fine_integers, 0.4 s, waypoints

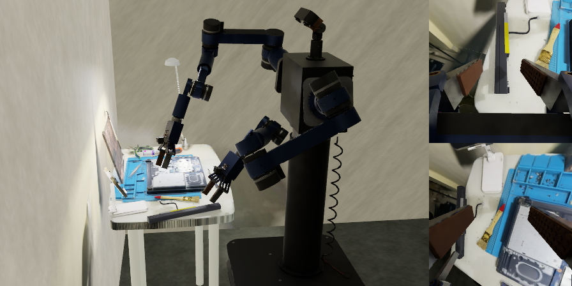R 533 25 121, 35 33 -88, 28 -93 -24, 75. L 363 170 58, 62 19 -76, 29 -96 0, 60. Camera 516 1773 853, -10 -93 -34, -99 11 0
53318,2537,12132,-27635,-3249,-5691,7538,36345,16994,5840,-28287,-4176,-10344,6035

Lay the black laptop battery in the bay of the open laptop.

53373,2520,12172,-27714,-3201,-5697,7539,36458,17176,2983,-28242,-4292,-10319,4287
